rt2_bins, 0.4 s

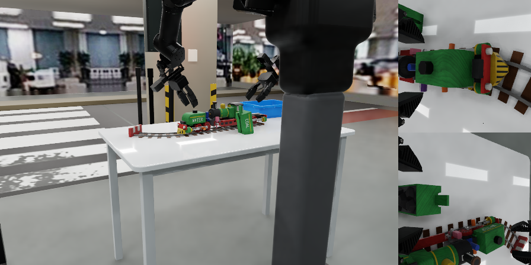R 425 -83 168, 0 71 -70, 100 1 1, 76. L 541 195 142, 6 -51 -85, 99 12 0, 67. Camera -729 828 344, 86 -46 -23, -47 -88 0

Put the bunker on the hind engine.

0 129 115 111 173 128 129 59 128 128 128 128 128 128 82
